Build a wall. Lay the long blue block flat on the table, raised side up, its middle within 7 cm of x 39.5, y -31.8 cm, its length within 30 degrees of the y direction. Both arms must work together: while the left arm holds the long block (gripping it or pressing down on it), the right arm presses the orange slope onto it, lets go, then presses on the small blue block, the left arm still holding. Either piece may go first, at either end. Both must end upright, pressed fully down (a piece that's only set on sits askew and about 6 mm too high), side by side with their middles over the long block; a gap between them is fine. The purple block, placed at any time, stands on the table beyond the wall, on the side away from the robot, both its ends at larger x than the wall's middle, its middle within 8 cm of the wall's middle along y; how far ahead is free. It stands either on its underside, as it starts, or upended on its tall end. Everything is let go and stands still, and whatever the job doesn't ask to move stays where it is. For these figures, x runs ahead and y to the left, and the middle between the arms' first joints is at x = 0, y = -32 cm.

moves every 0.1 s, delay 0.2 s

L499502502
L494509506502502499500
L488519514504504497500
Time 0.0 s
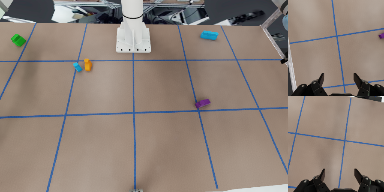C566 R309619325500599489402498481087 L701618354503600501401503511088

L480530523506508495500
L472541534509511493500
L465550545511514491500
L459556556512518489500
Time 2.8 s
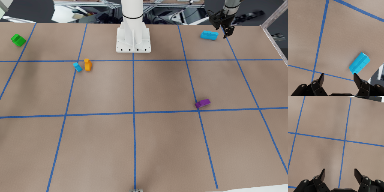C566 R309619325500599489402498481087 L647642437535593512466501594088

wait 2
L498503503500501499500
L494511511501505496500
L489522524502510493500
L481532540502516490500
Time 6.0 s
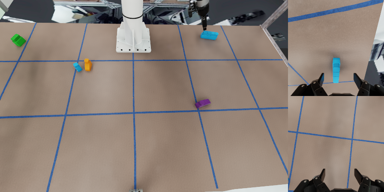C566 R327628327495600493401494484087 L632655474550586493513500599088

R594536535501503503500
R597536544500504501500
R600534553500504500500
R609535565500505498500
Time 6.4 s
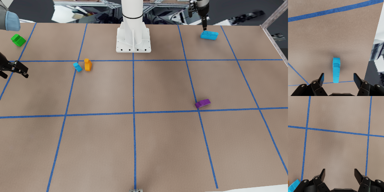C566 R353639335491599496401490488087 L633655474550586493513500599088

R587527554500504498500
R589525563500505497500
R587522569501505496500
R590519578501506495500
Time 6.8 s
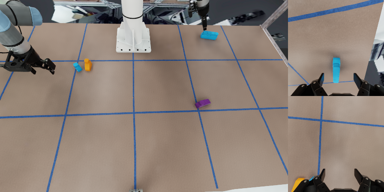C566 R376647348491600496401491491087 L633655474550586493513500599088

R588516583502507494500
R581512582502507493500
R570508575502507493500
R556504563502506494500
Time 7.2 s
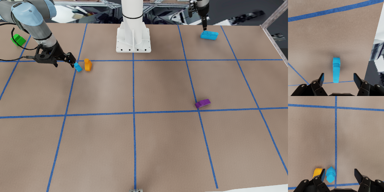C566 R397652366494600498400494496087 L633655474550586493513500599088

R541502547502504495500
R526500531501503497500
R516499518
R509499509
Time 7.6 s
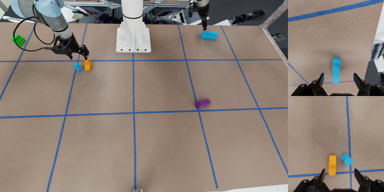C566 R411654381499600499400499501087 L633655474550586493513500599088

R505499504
R503499502
R502499501
hold
